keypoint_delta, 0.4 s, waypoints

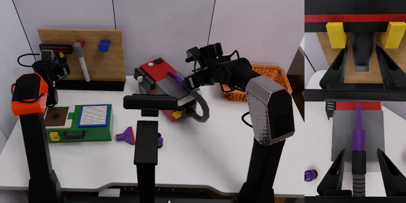R 137 661 762, -42 64 64, 83 -1 56, 49. L -408 716 966, 4 1 100, 100 1 -4, 44. Camera 859, 0 71 70, 100 0 0

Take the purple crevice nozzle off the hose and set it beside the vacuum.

R477528526495498498502499504 L497501438504504501495504501
